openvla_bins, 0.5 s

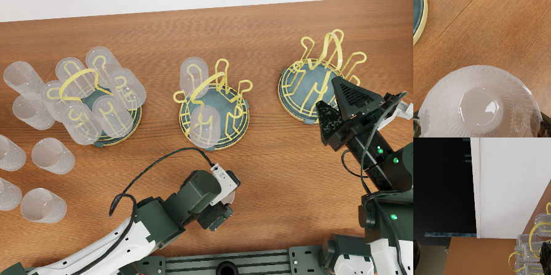R 222 -75 623, -48 -82 30, 2 33 94, 93. L 26 134 818, 48 -8 87, 63 72 -28, 79. Camera 903, -2 -34 -94

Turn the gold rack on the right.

128 128 128 128 128 128 254 128 128 128 127 128 128 213
